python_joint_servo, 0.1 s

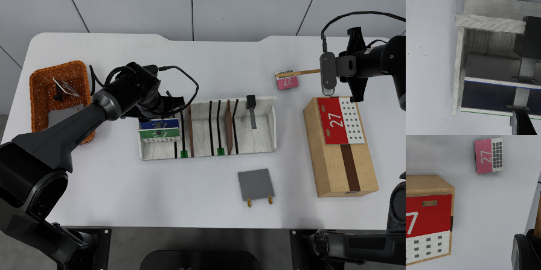R joints -8 89 -80 6 54 -108, 405 -331 286, 49 5 -87, 86 12 50, 16. L joints -33 102 -75 10 59 -48, 327 124 178, 15 4 -99, 23 -97 0, 27. Camera -5 3 877, 37 -1 -93, 0 -100 1
right.servo_j([-0.137, 1.553, -1.392, 0.107, 0.941, -1.893])
right.gripper.move(0.016)
left.servo_j([-0.574, 1.780, -1.309, 0.169, 1.026, -0.843])
left.gripper.move(0.027)

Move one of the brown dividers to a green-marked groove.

right.gripper.move(0.000)
left.servo_j([-0.714, 1.795, -1.280, 0.229, 0.979, -0.965])
left.gripper.move(0.026)
